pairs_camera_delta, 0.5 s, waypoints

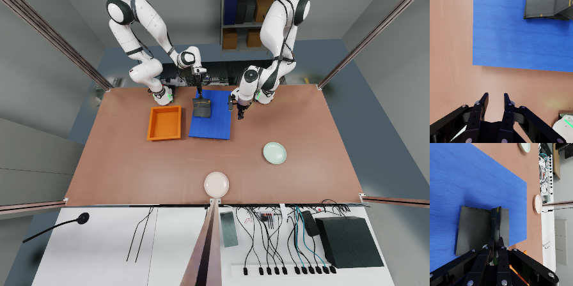R -124 -411 1067, 12 90 42, -5 43 -90, 12. L 185 -202 908, 2 35 94, 4 -94 35, 35. Camera 1051, -2 -34 -94

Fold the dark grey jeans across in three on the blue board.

R: position x=+16 y=+2 z=+28 rotation rx=+0.0 ry=+0.5 rz=+1.4 grip=-12 | L: position x=+0 y=+0 z=+0 grip=+1
